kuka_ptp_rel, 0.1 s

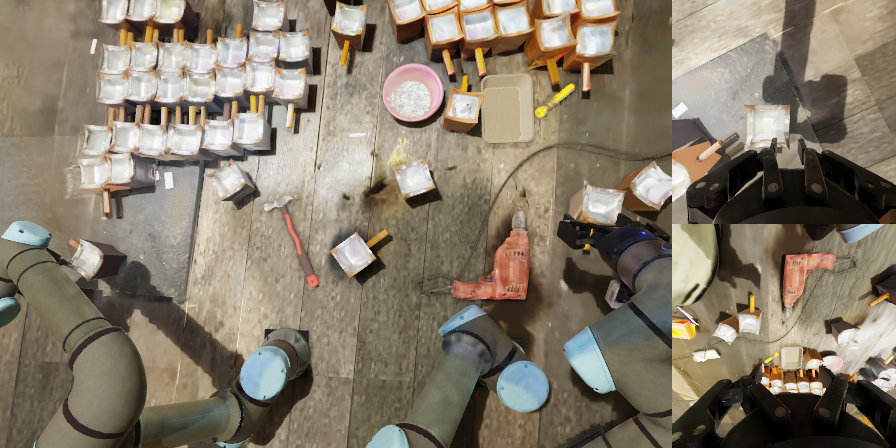R joints 44 -128 111 -95 -71 -41, 366 -371 411, 47 -2 -88, 2 100 -1, 87. L joints 146 -68 82 -104 -91 -3, 252 908 198, 1 0 -100, -86 50 -1, 36. Camera 294 0 1180, 8 13 -99, 1 -99 -13

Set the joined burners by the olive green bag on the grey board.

R: PTP_REL {A1 -0.01, A2 0.35, A3 0.09, A4 -0.48, A5 -0.06, A6 0.16}
L: GRIP(35.4)
